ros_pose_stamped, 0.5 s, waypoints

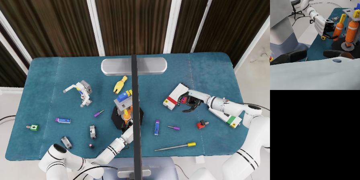R 394 -248 256, -39 84 -38, 92 37 -12, 32, tips -10 97 122, -26 122 149, -24 69 86, -40 74 74, -55 78 62. L 400 17 108, 86 19 -47, 24 -97 6, 36, tips -12 92 124, 3 125 151, 10 72 83, 28 75 80, 45 79 71. Camera -43 0 1238, 49 -2 -87, -6 -100 -1
right_pose: {position: {x: 0.3935, y: -0.2480, z: 0.2562}, orientation: {x: -0.490, y: -0.669, z: -0.269, w: 0.490}}
right_gripper: {position: 0.0320}
right_thumb: {thumb_x: -0.0097, thumb_y: 0.0968, thumb_z: 0.1219}
right_index: {index_x: -0.0258, index_y: 0.1222, index_z: 0.1487}
right_middle: {middle_x: -0.0238, middle_y: 0.0688, middle_z: 0.0859}
right_ring: {ring_x: -0.0395, ring_y: 0.0744, ring_z: 0.0735}
right_little: {little_x: -0.0554, little_y: 0.0776, little_z: 0.0621}
left_pose: {position: {x: 0.4000, y: 0.0165, z: 0.1080}, orientation: {x: -0.848, y: -0.118, z: -0.515, w: 0.038}}
left_gripper: {position: 0.0365}
left_thumb: {thumb_x: -0.0120, thumb_y: 0.0925, thumb_z: 0.1237}
left_index: {index_x: 0.0028, index_y: 0.1255, index_z: 0.1508}
left_middle: {middle_x: 0.0102, middle_y: 0.0724, middle_z: 0.0833}
left_ring: {ring_x: 0.0284, ring_y: 0.0753, ring_z: 0.0798}
left_little: {little_x: 0.0450, little_y: 0.0793, little_z: 0.0707}

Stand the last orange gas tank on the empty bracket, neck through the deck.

right_pose: {position: {x: 0.3939, y: -0.2481, z: 0.2566}, orientation: {x: -0.491, y: -0.668, z: -0.269, w: 0.490}}
right_gripper: {position: 0.0386}
right_thumb: {thumb_x: -0.0096, thumb_y: 0.0969, thumb_z: 0.1217}
right_index: {index_x: -0.0258, index_y: 0.1217, index_z: 0.1486}
left_pose: {position: {x: 0.4093, y: 0.0199, z: 0.1092}, orientation: {x: -0.849, y: -0.136, z: -0.507, w: 0.049}}
left_gripper: {position: 0.0000}
left_thumb: {thumb_x: -0.0120, thumb_y: 0.0923, thumb_z: 0.1239}
left_index: {index_x: 0.0028, index_y: 0.1250, index_z: 0.1508}
